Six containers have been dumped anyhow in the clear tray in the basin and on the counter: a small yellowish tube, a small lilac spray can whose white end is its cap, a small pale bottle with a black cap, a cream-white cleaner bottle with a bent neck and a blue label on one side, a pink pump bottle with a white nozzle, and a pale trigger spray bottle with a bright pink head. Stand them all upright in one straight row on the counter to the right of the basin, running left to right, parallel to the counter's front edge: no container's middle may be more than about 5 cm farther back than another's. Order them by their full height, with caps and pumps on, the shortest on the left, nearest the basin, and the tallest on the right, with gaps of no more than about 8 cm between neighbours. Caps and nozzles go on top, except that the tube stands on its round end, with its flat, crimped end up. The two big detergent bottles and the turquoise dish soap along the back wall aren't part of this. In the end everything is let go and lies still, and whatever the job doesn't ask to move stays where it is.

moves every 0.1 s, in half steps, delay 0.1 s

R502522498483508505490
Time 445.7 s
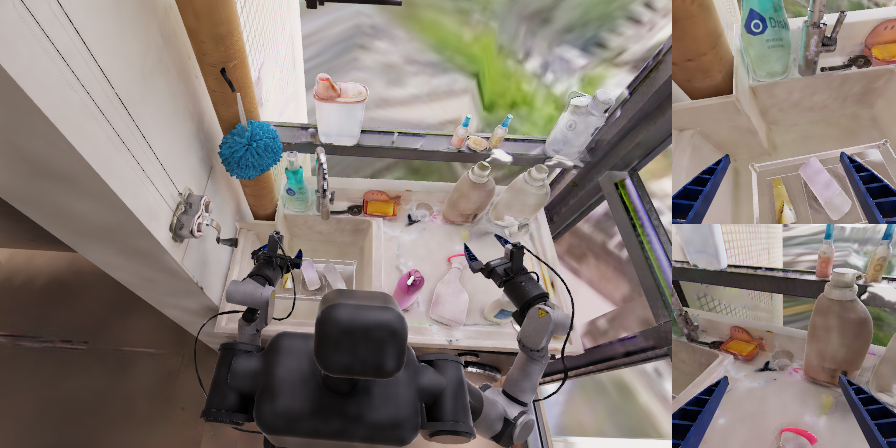C559 R614738380470525592595500531102e607746263 L460772390521557579597497477102e439770282

R501544496467516508490
R497564492451520508480
R496576490441524512484
R498578490439524512481
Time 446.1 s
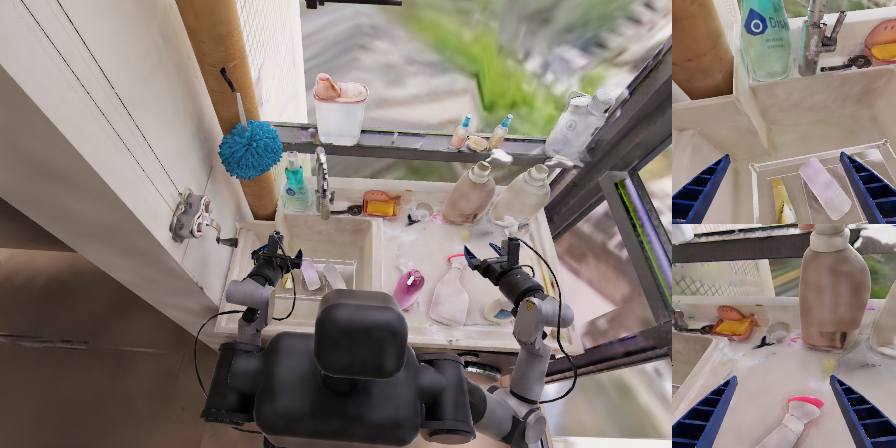C559 R615749379480548585598515515082e612740263 L460772390521557579597497477102e439770282

R496578490439524512489
R499578492439526512494e549414563
R499576494439526512500e541408576
R507576491441524510500
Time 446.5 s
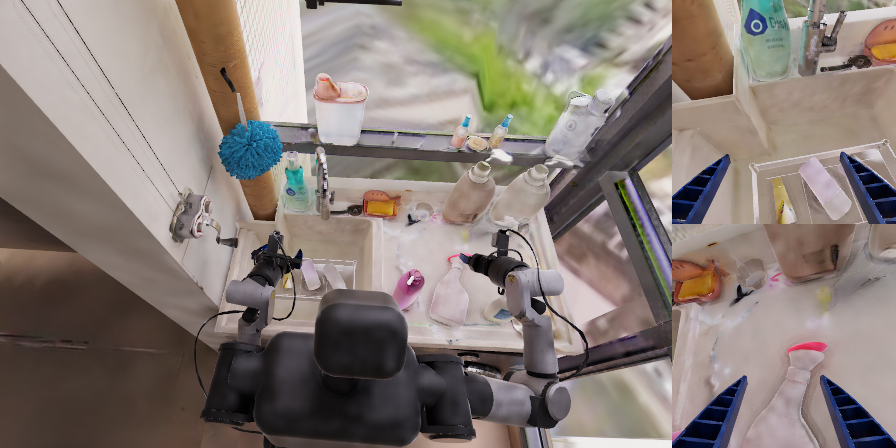C559 R614765376487580559595526485067e621727274 L460772390521557579597497477102e439770282

R503572493445522511500
R498556502463514508500
R494542511481508505500e494478546
R495524507492504503500e501478518
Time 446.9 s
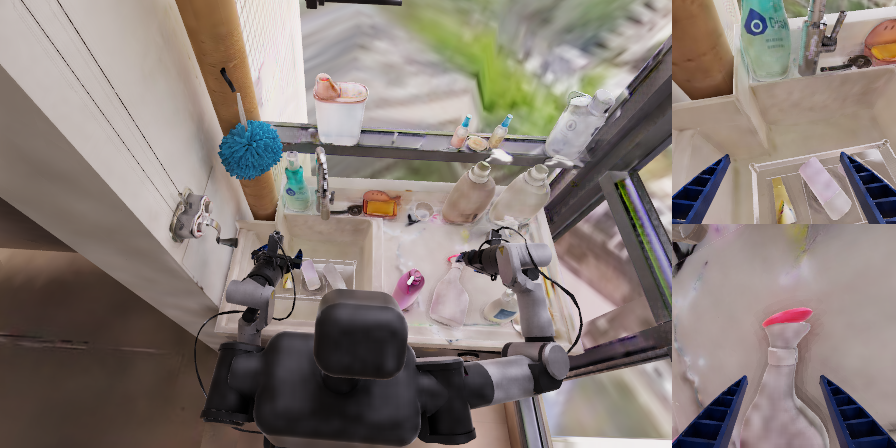C559 R615779375487594532590525464067e621720290 L460772390521557579597497477102e439770282

R506508499
hold
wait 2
R495526509
R489552516
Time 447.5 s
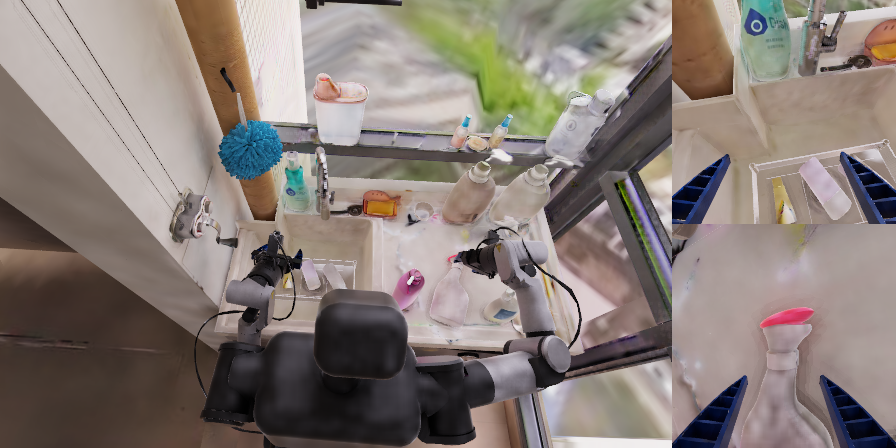C559 R615781376487595530590524463067e621717292 L460772390521557579597497477102e439770282

R484562515
R489554516e492504515
R492540514500500500486e498494513
R501528504498500498486
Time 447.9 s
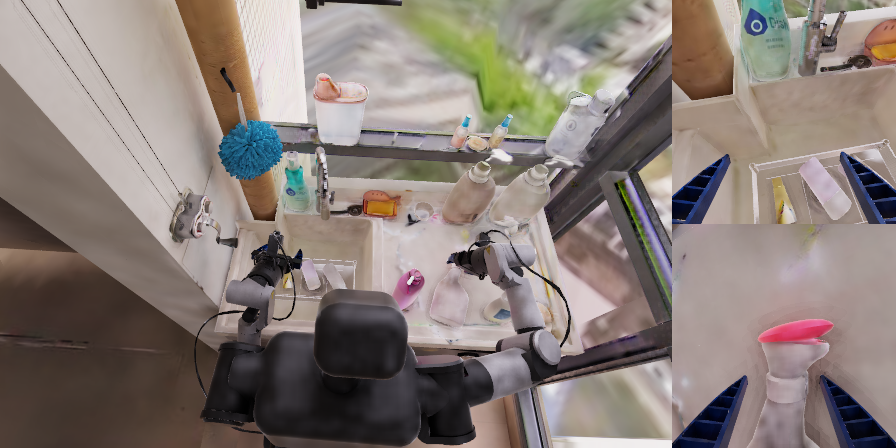C559 R612791380486594531589525463067e619721295 L460772390521557579597497477102e439770282

R498514502500500500460
R498508502500500500466
R500504500500500498480
R500504500500500500483
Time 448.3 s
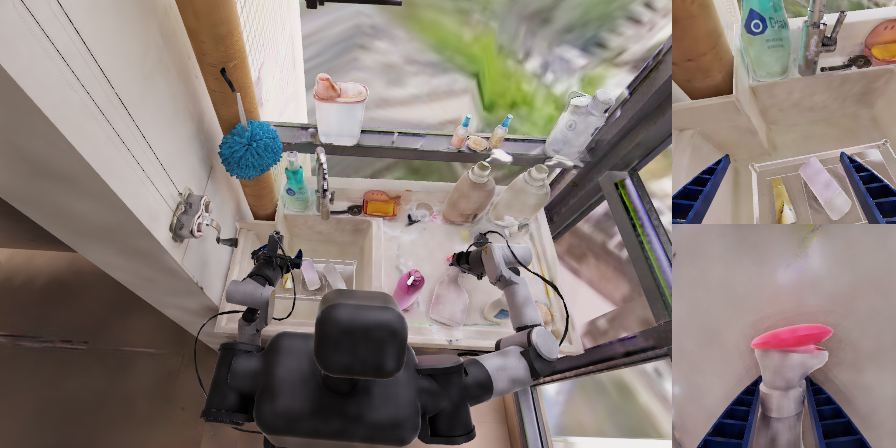C559 R612795380487594530589525463037e619721296 L460772390521557579597497477102e439770282

R500504498500500500483
R500504498500500500483
R500504498
R500504498
hold
Re502492502
R500486498508500497490
R500470498515500491490
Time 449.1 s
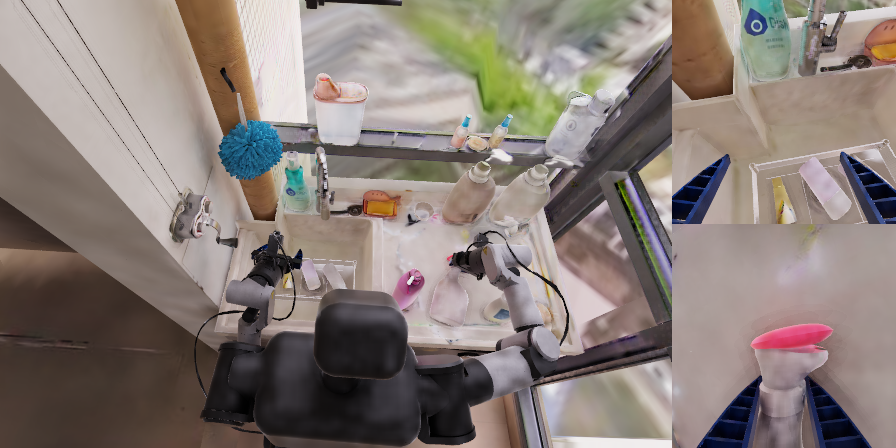C559 R612795381487594532589525463037e619720294 L460772390521557579597497477102e439770282

R502442500528498487490
R502422502540498483490
R504414497545498480490e526462402
R499414494547498480490e514476404
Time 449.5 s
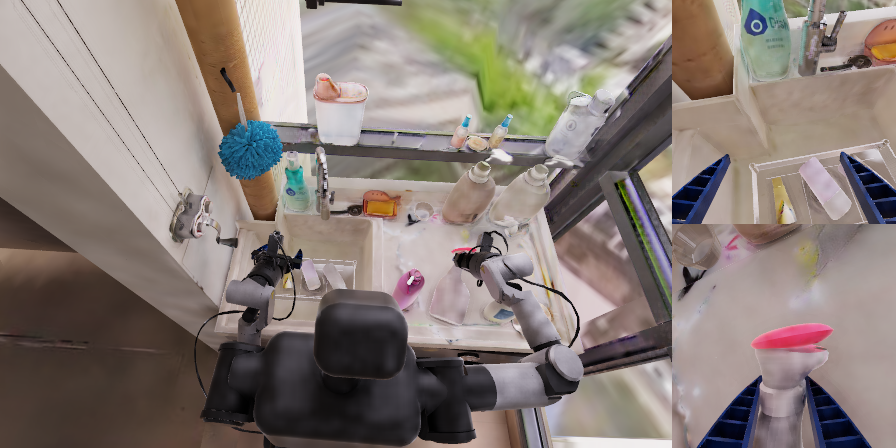C559 R613784382495587549591524467037e624714283 L460772390521557579597497477102e439770282

R497416494548498482490
R497422494545498480490
R497428494546500482490e467582414
R495432497548498484490e447610418
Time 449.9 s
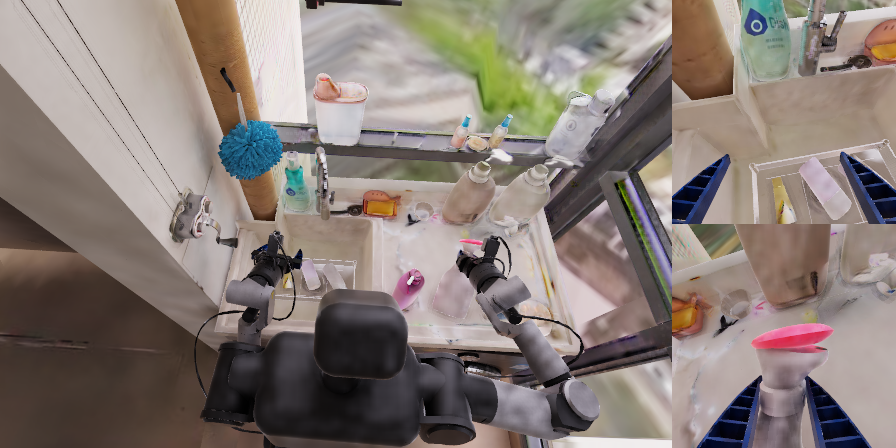C559 R613765382507561579596518477037e624716263 L460772390521557579597497477102e439770282

R500436498550500485490
R500440498550500483490
R505446495548498484490
R511446494548496486490
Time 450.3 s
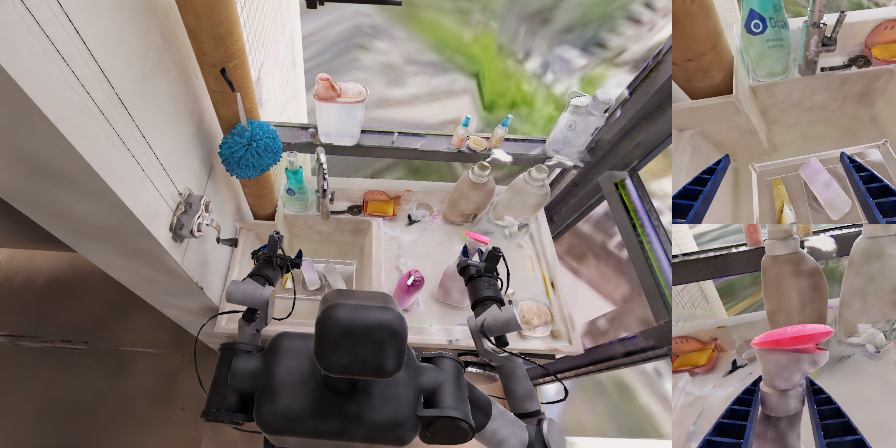C559 R613752382512528595598512484038e612734248 L460772390521557579597497477102e439770282

R528434487548492486490
R540418483548490486490e482504477
R557410478538488487490e522464486
R563410475531484491490
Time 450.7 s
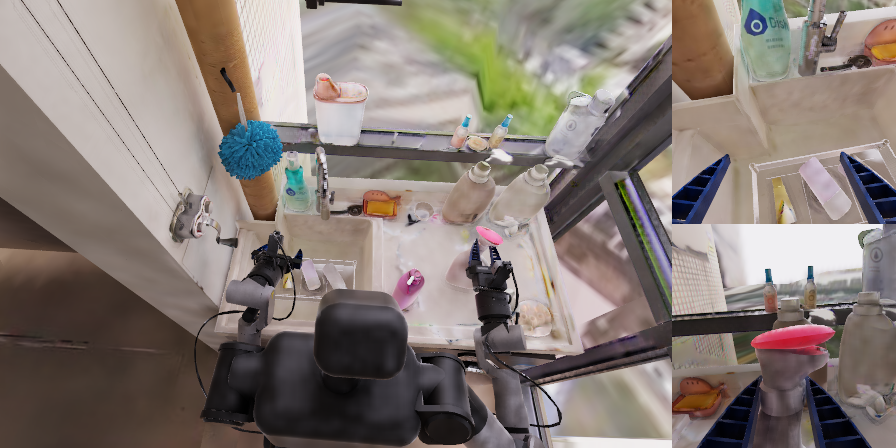C559 R617739380507496600600506493037e605740242 L460772390521557579597497477102e439770282

R555428480519484493490
R546452484510488496490e547424504
R525474492504494497490e529448503
R508494499
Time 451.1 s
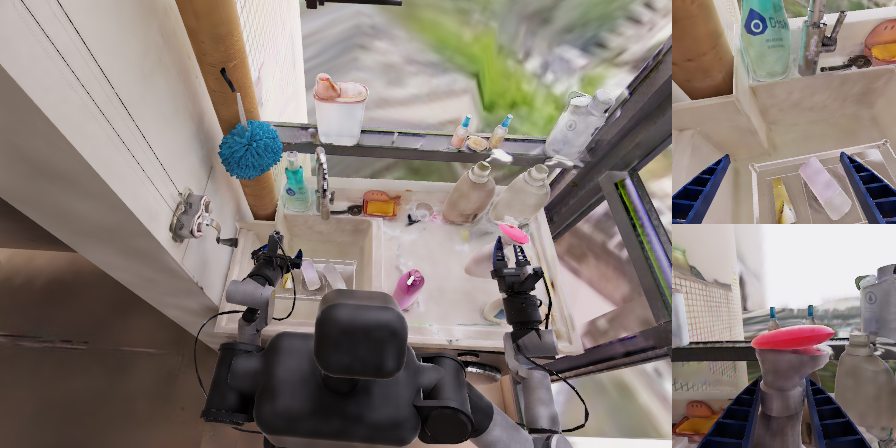C559 R628725376496480598600503505037e613727241 L460772390521557579597497477102e439770282

R500496500
R498492500
R496492501
R496492501
R498492500
R500494502
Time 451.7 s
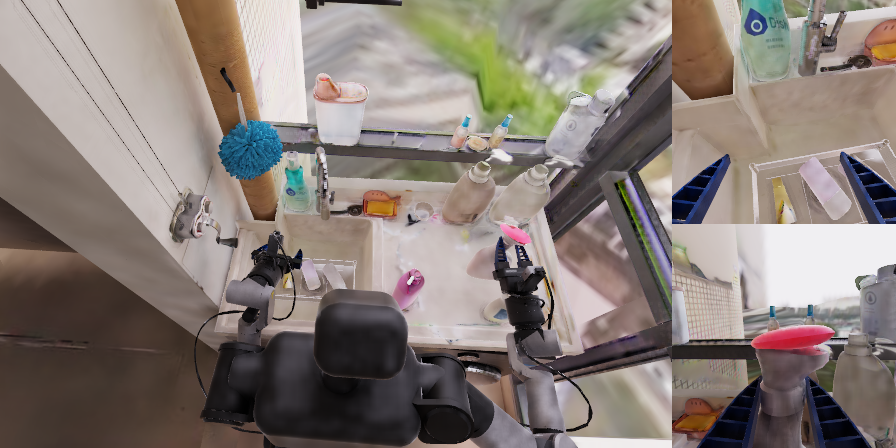C559 R629725375495481598600503505037e614725241 L460772390521557579597497477102e439770282

R500496502
R500498500
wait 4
R516504499500504500490
R533508501500506500490
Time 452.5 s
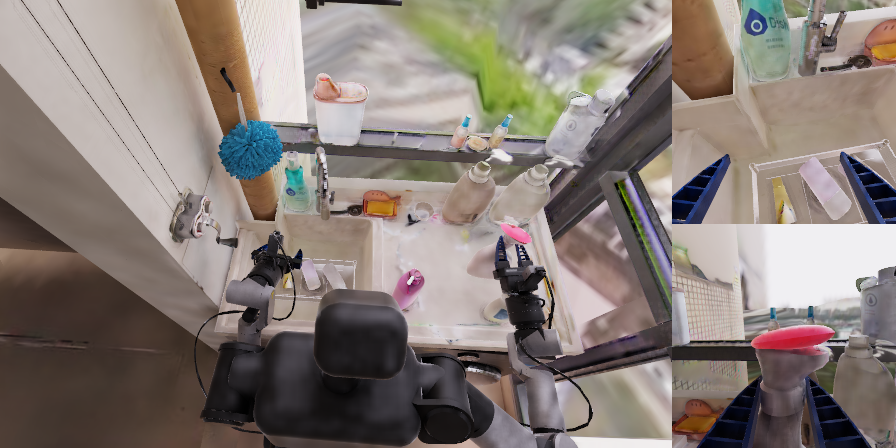C559 R629724375495480598600503505037e615725241 L460772390521557579597497477102e439770282

R561516502500514498490
R577524501500518498490
R601532499498522500490
R615536499498524498490
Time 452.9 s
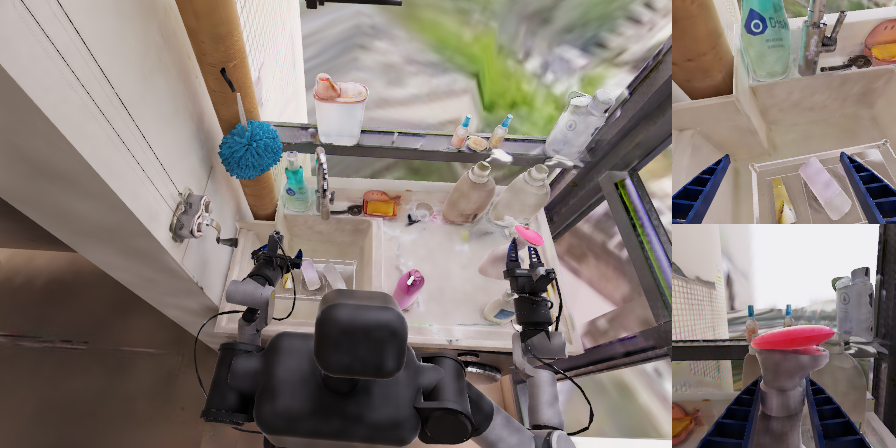C559 R642728375505480598600502495037e614728244 L460772390521557579597497477102e439770282

R620540500500526498490
R618542500500528498490
R601546499500524498490
R585548500500520500490
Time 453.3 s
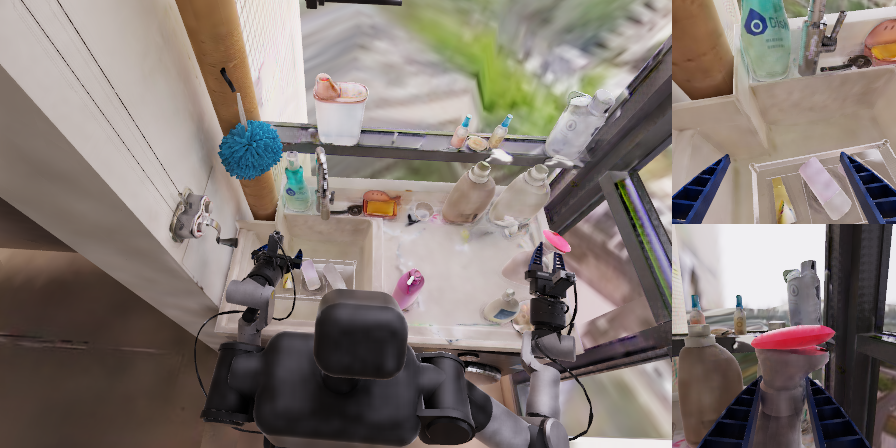C559 R664735375521480596598501478037e615732250 L460772390521557579597497477102e439770282

R551548501498512500490
R523546502498506500490
R507536503
R502530502
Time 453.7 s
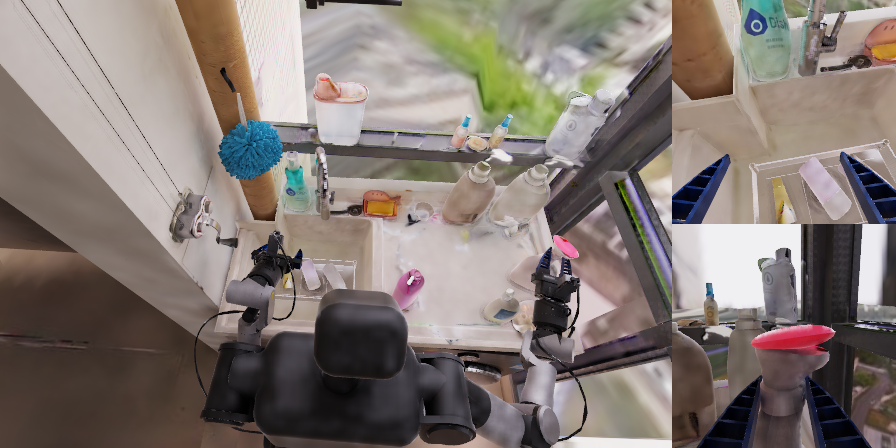C559 R676744374531481593595501469037e614737257 L460772390521557579597497477102e439770282

R498514502
R498506502
hold
hold
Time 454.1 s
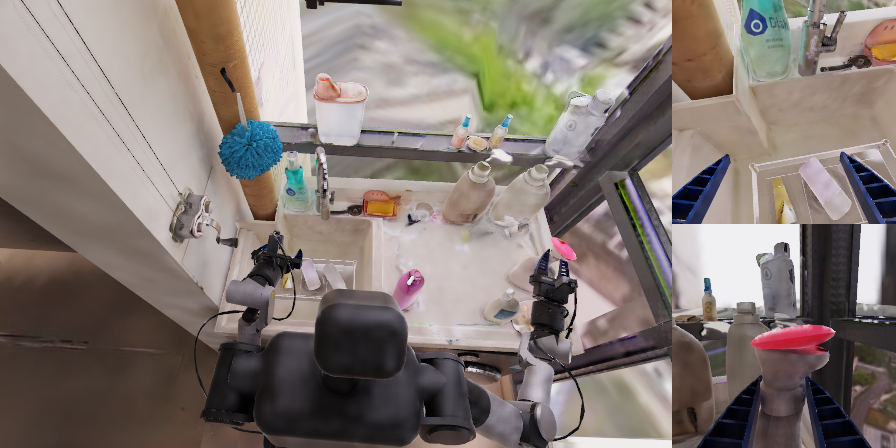C559 R676747374531481593595502469037e613738259 L460772390521557579597497477102e439770282

R498506502
R498510500
R500512500
R500516500
R500518500
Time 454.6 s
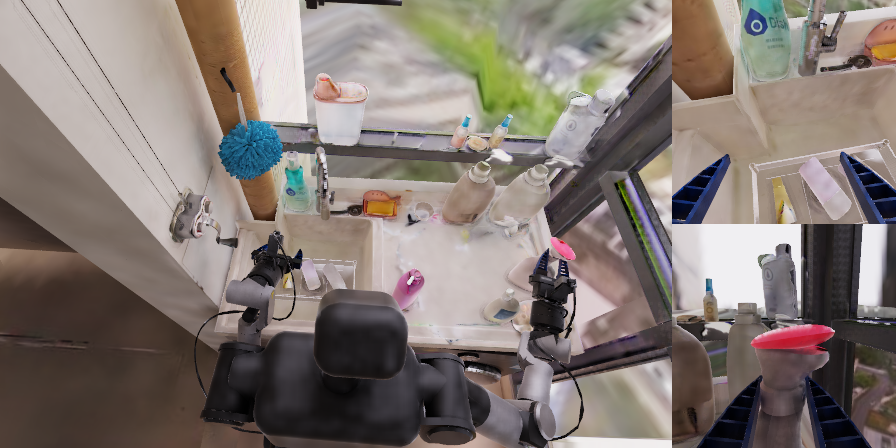C559 R676747375530480593595501469037e613738259 L460772390521557579597497477102e439770282

R502522498
R502526498
R502528498
R500500500500500500490
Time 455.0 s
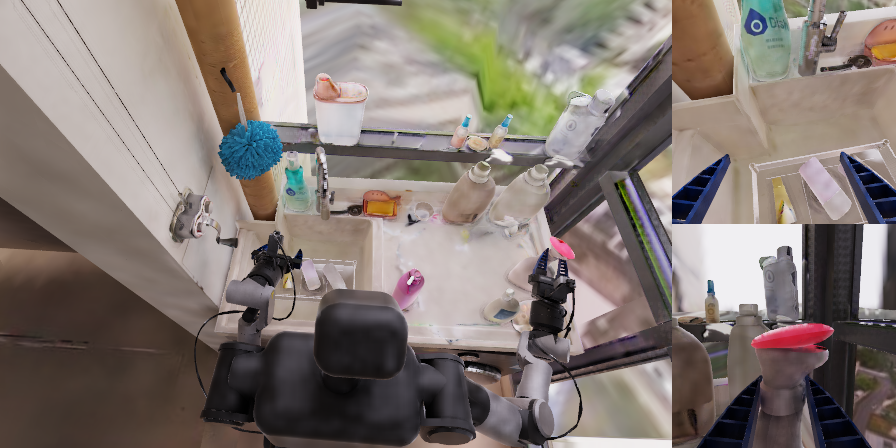C559 R676747375530478593595501470037e613739261 L460772390521557579597497477102e439770282

hold
hold
R502504500
R502504500
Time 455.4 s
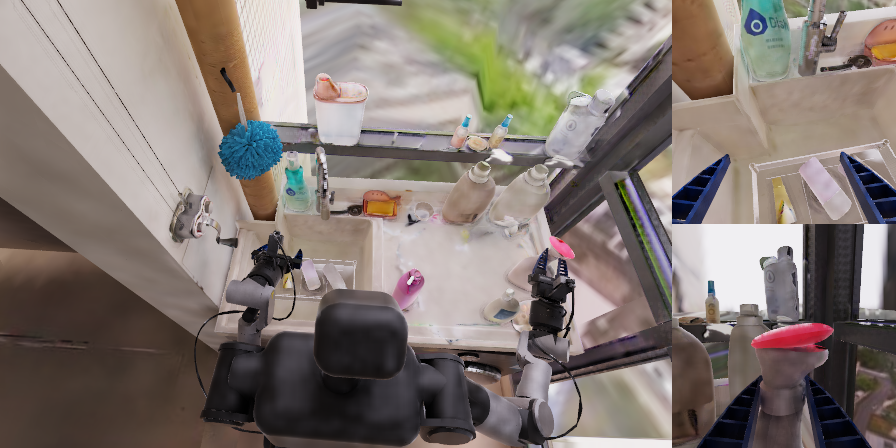C559 R675747375530478593595501470037e613739261 L460772390521557579597497477102e439770282

R502504498500500500518
R502504498500500500518
R500504500500500500513
R498502500
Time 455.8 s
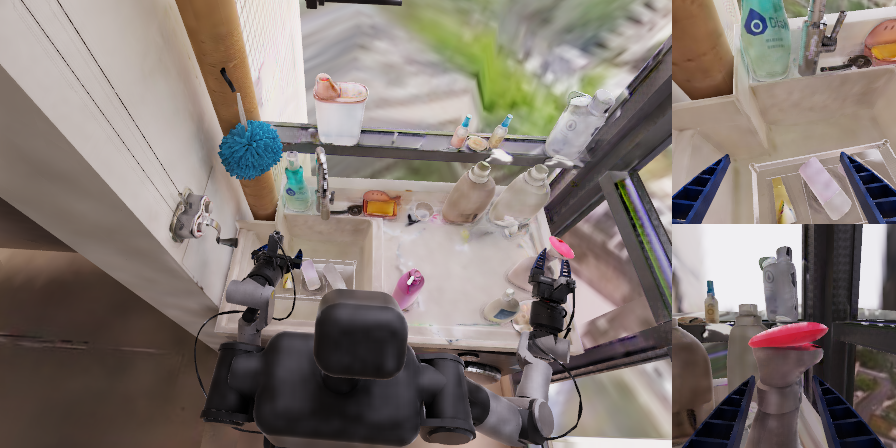C559 R676747375530478593595501469053e613739260 L460772390521557579597497477102e439770282

R488510467
R479516435
R467516414481506509500
R459506412466510516500
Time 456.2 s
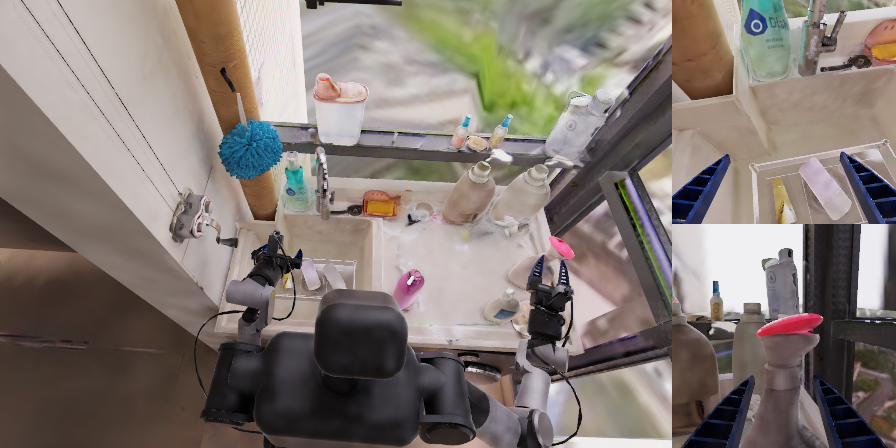C559 R673750367531481593595502469054e611738252 L460772390521557579597497477102e439770282

R444484422456510518500
R443480437449512521500
R431468443445512522500
R424464444439512523500
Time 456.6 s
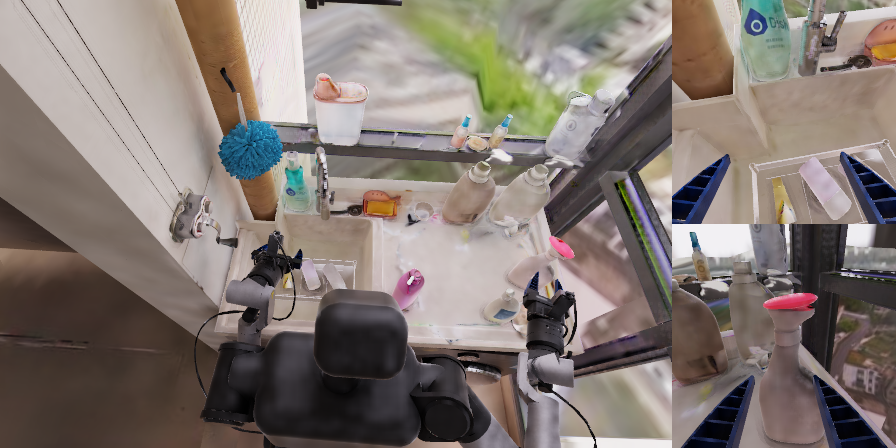C559 R663749353540519590591505458054e607723230 L460772390521557579597497477102e439770282

R404462439435508523500
R390462436433504522500e526350510
R399480444438500519500e526398532
R412490462450498517500
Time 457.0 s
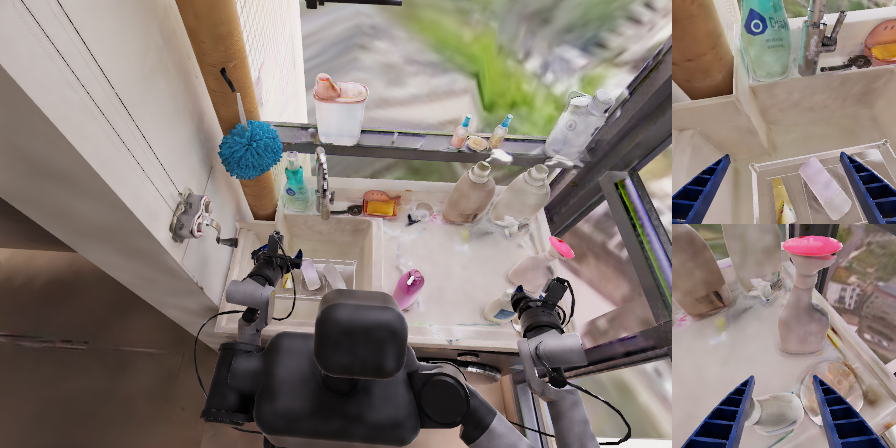C559 R645745340538561570587503450054e611697226 L460772390521557579597497477102e439770282

R442510483466498512500
R468522501479496508500
R486518500489498506500
R498508498
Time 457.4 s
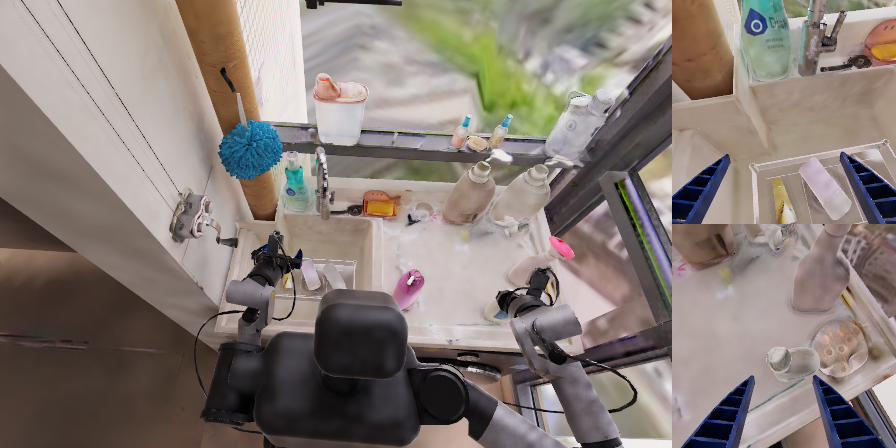C559 R632747336529581550588498452054e617686236 L460772390521557579597497477102e439770282

hold
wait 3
R504520511
R508540521
R508552525
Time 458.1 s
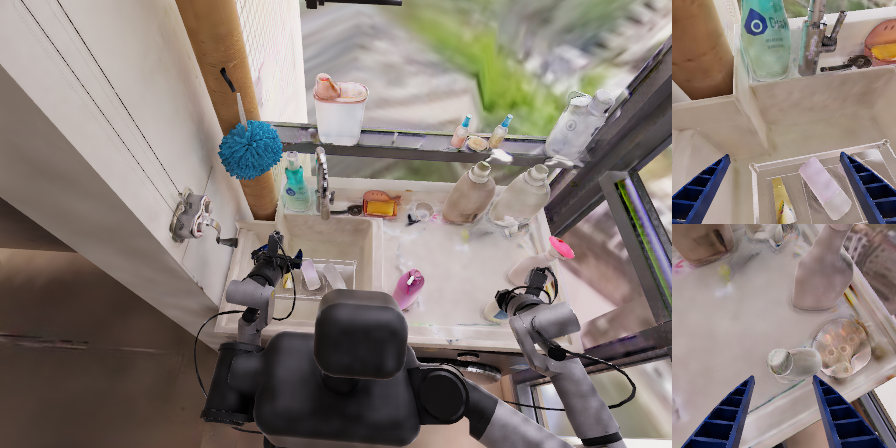C559 R632750337529582550588498452054e618686238 L460772390521557579597497477102e439770282

R513556526
R512544520498500500490
R506530513498500500490
R504514510500500500461e508516511
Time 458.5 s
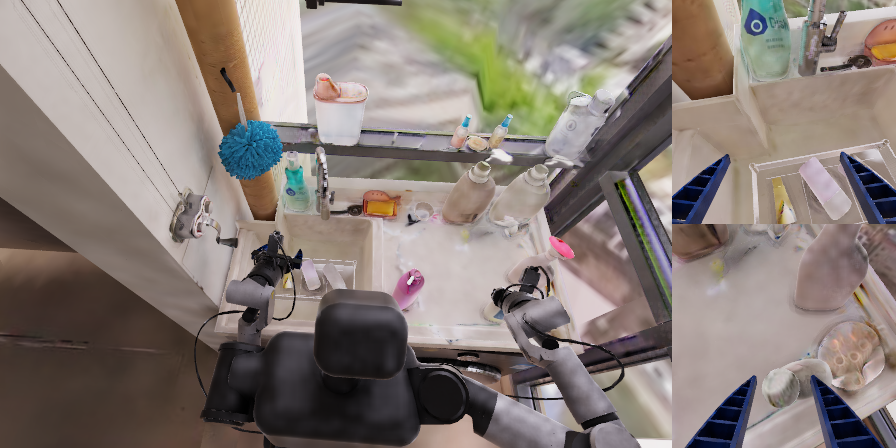C559 R635758342529582549588498452050e620685243 L460772390521557579597497477102e439770282

R501506506500500500466e505520503
R496504503500500502476
R496504499500500502476
R497504496498500502476
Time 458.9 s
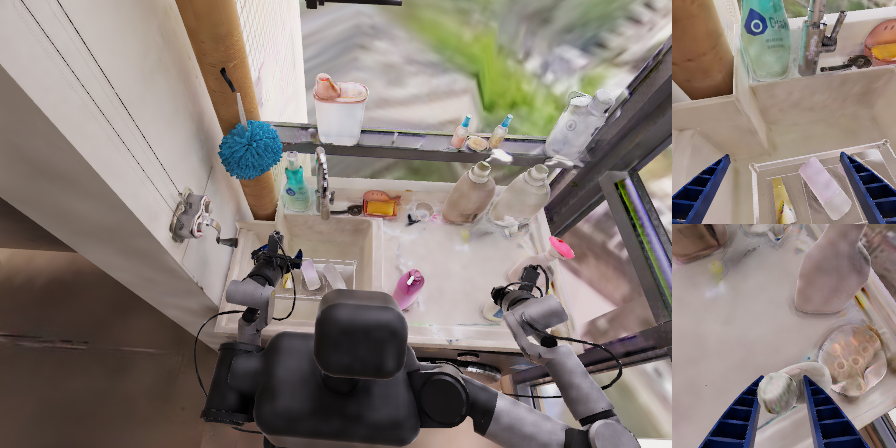C559 R635760343529582550588498452036e621687245 L460772390521557579597497477102e439770282

R497504496
R498504498
R496504499
R495504497
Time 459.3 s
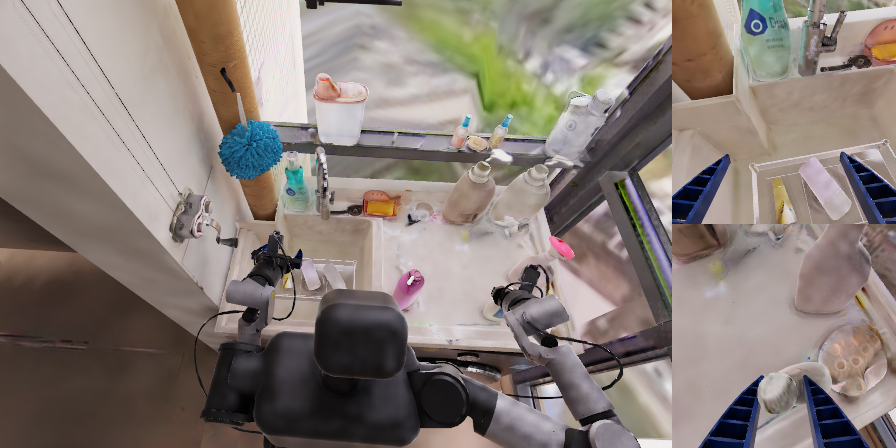C559 R636760343529582550588498452036e621687245 L460772390521557579597497477102e439770282

R497504496
R496484499500498500490
R492466501500496500490
R480454526498474502490
R467452544499454504483
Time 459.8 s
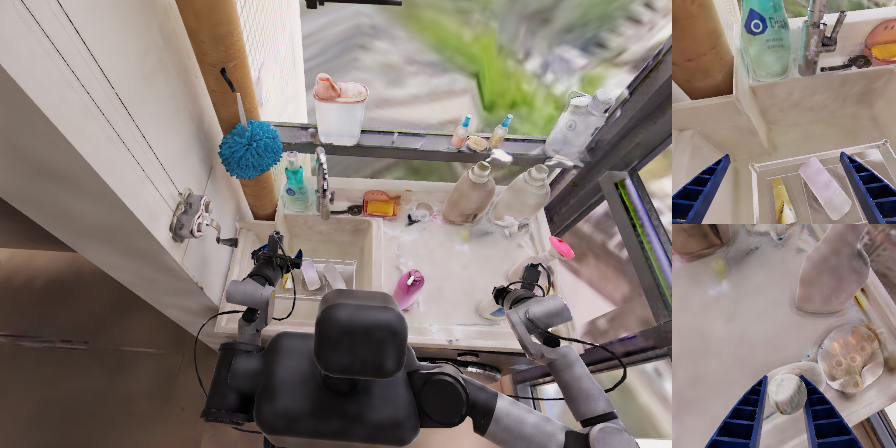C559 R634757343525583549590498457029e621687245 L460772390521557579597497477102e439770282

R464454563503440504483
R457466568501432504483
R455480571501432504490
R455488569503432504490
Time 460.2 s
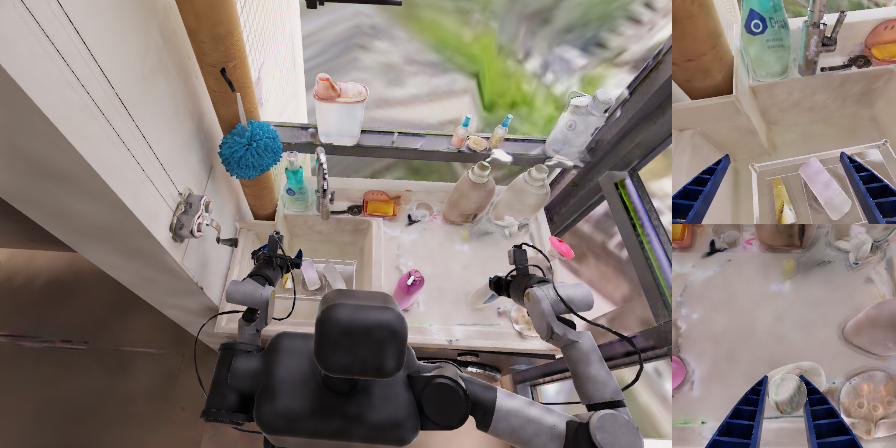C559 R624751354498585553600501503029e623685252 L460772390521557579597497477102e439770282

R458500562505436505490
R461506555505442507490
R469516546505448505490
R476522541507452505490
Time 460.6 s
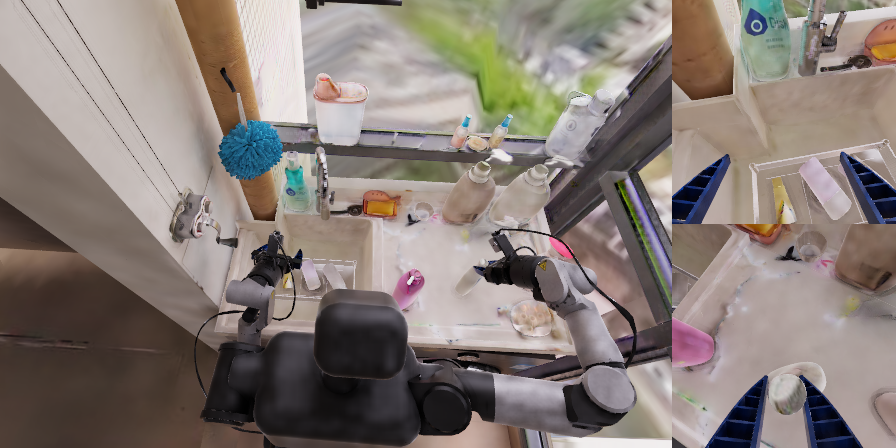C559 R615751364472583548589504545029e625681267 L460772390521557579597497477102e439770282

R488534526505468503490
R499546516502484502490
R501542504500494502490
R504532499
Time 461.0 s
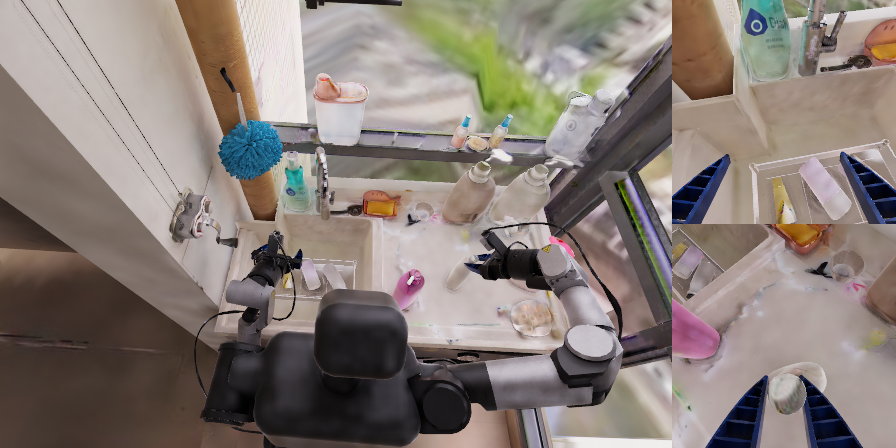C559 R610758370456579543574504567028e623676282 L460772390521557579597497477102e439770282

R505522495
R506520489
R508518486495500497490
R508518486495500497490
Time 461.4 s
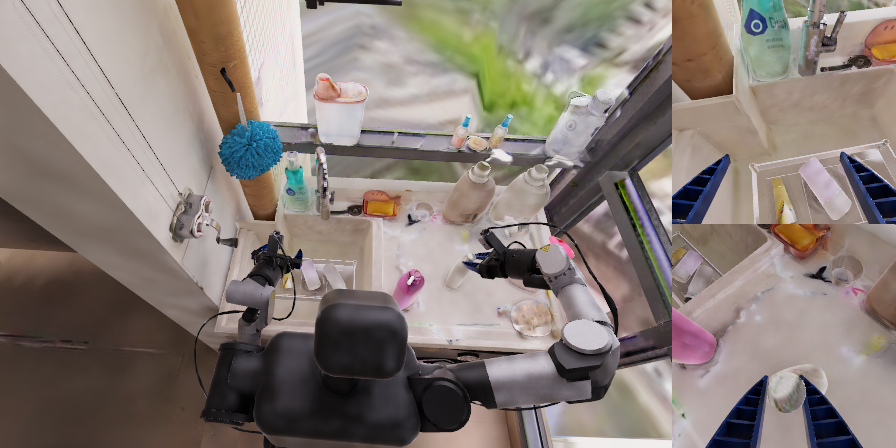C559 R609759372456578544574504567028e623676283 L460772390521557579597497477102e439770282

R508518486495500497490
R508518486
R508518486
R508518486
R509514484501500494490
R509512484509500490490
R500500500500500500490
R500500500500500500490
hold
